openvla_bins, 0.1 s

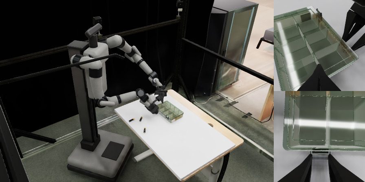R 147 166 1987, 41 53 74, 59 46 -66, 25. L 206 89 2034, 12 89 -44, -99 8 -10, 0. Camera 1282, 0 -83 -56

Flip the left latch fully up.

128 127 127 120 123 136 40 128 128 128 128 128 128 0
